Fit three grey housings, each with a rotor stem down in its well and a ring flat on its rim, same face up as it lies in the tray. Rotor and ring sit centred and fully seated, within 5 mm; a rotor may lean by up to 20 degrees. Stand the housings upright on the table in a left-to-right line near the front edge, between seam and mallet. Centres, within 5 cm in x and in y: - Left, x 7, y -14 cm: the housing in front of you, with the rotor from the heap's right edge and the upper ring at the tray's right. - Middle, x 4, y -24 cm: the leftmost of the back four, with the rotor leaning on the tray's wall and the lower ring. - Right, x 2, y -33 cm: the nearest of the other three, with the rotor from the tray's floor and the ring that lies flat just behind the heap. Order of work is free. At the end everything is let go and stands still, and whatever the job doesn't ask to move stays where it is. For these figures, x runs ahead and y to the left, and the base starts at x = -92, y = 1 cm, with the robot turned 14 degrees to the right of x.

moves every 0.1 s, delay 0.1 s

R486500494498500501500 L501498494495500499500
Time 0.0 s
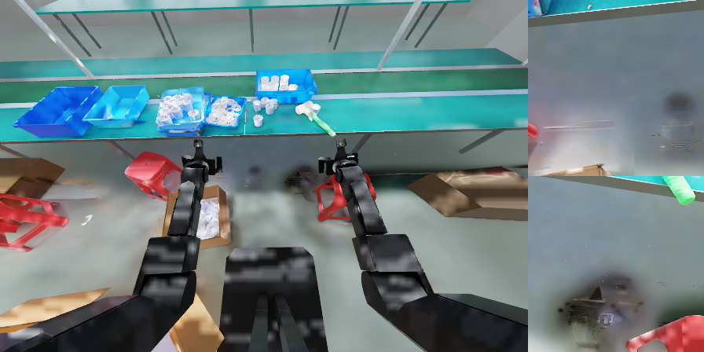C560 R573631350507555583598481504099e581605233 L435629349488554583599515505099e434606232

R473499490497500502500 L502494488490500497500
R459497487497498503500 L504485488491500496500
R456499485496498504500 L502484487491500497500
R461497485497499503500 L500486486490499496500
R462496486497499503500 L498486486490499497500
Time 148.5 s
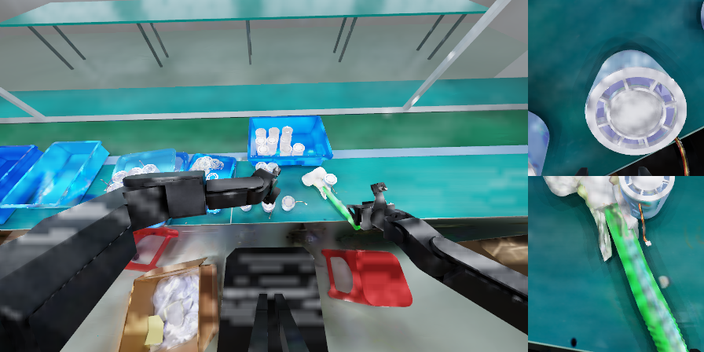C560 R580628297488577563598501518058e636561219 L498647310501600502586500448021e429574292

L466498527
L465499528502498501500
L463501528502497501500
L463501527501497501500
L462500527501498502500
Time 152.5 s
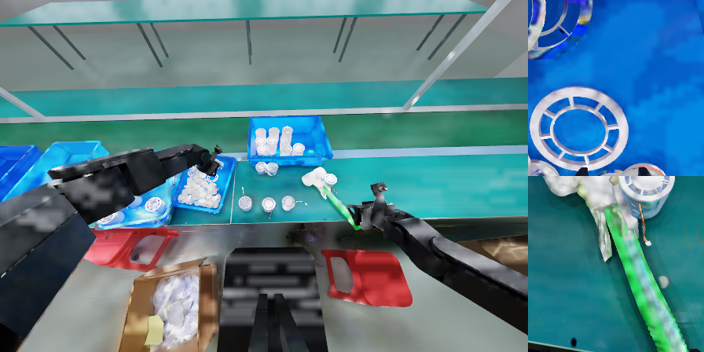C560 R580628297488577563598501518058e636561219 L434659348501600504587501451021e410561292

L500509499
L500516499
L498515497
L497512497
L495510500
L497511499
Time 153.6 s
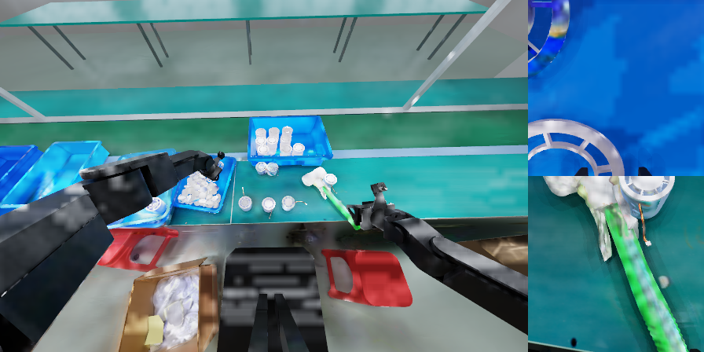C560 R580628297488577563598501518058e636561219 L435669348501600504587501450021e417565293

L497504499
L498504499
L500504499
hold
hold
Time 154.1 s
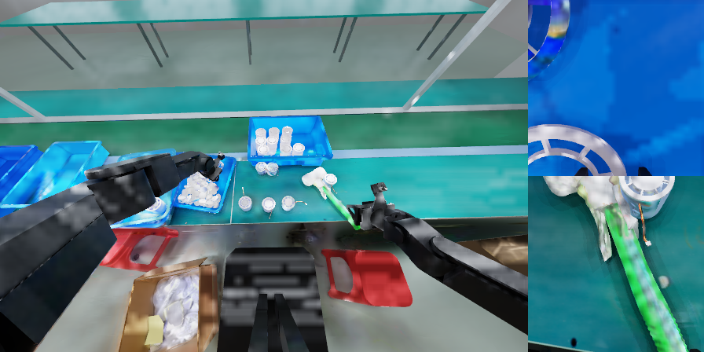C560 R580628297488577563598501518058e636561219 L434670348501600504587501450021e419566294

hold
hold
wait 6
L499500500500500500487
L499500500500500500488
L498500500500499501494
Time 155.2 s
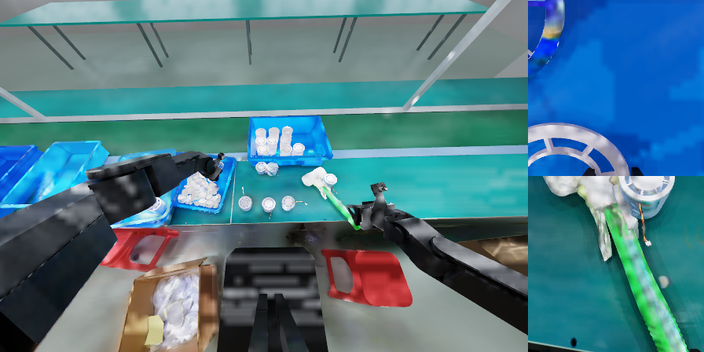C560 R580628297488577563598501518058e636561219 L435670348501600504587501450014e419566294

hold
hold
hold
L497492500500500500506
L495484500
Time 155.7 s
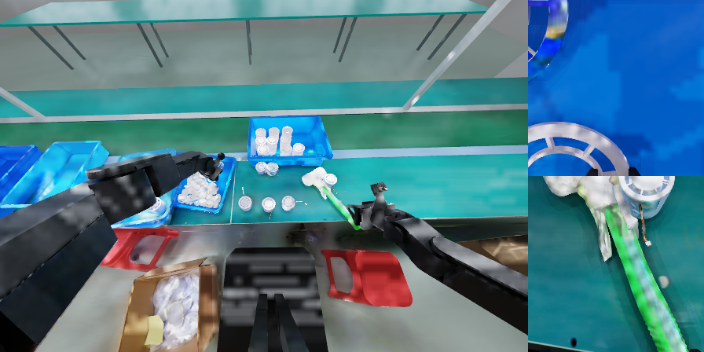C560 R580628297488577563598501518058e636561219 L434670348500600504587501451012e419566294

L498465501
L498448504
L516444501502503496500
L534444500504505495500
L546462491503507495500
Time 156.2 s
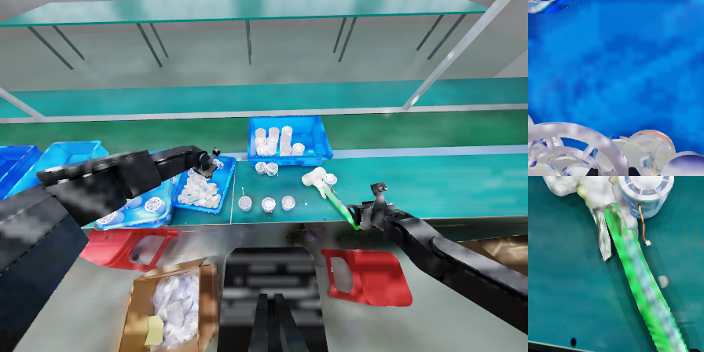C560 R580628297488577563598501518058e636561219 L433656344496600501587504451012e406560290

L547477487502508495500
L540484486501507497500e499507495
L524489492501504498500e499506495
L528492489500503496500
L531490486500504498500
